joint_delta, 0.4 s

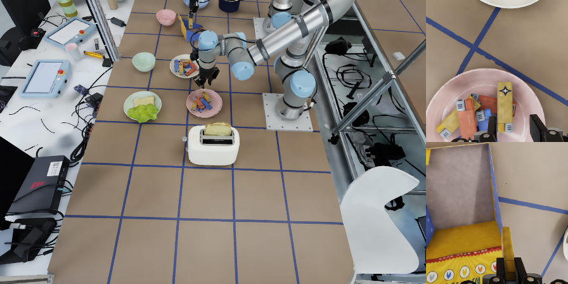R joints 86 -83 115 -137 -74 -197, 567 -211 171, 26 25 -93, -28 94 18, 12. L joints -75 -91 -122 -59 80 72, 458 308 126, 0 -18 -98, -84 -53 9, 38. Camera 456 1138 999, -4 -49 -87, -100 -1 5

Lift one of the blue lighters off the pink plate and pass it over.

R492512475517463463488 L514511485514541472500
